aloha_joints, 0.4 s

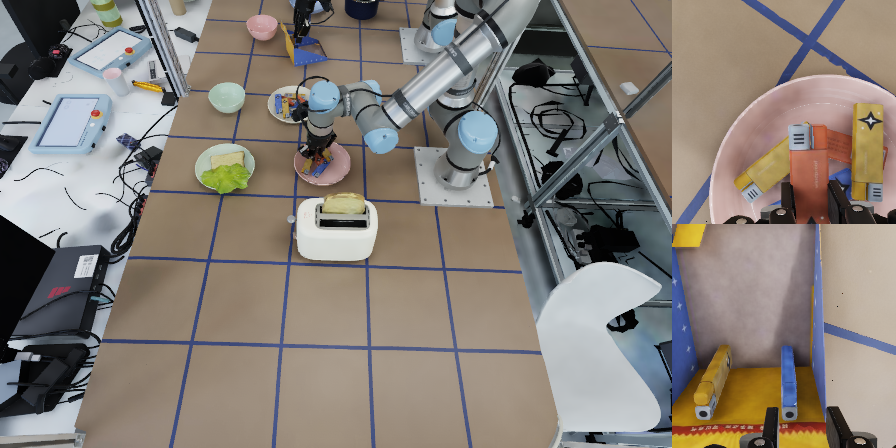R joints 90 -75 114 -143 -84 -199, 583 -211 116, 25 10 -96, -34 94 1, 33. L joints -69 -98 -125 -46 78 74, 486 358 74, 8 -19 -98, -80 -60 6, 25. Camera 456 1138 999, -4 -49 -87, -100 -1 5
[-1.202, -1.713, -2.182, -0.811, 1.358, 1.291, 0.28, 1.577, -1.309, 1.981, -2.504, -1.470, -3.470, 0.38]

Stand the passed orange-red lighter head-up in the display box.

[-1.227, -1.689, -2.142, -0.898, 1.298, 1.342, 0.00, 1.582, -1.360, 2.021, -2.501, -1.392, -3.404, 0.38]
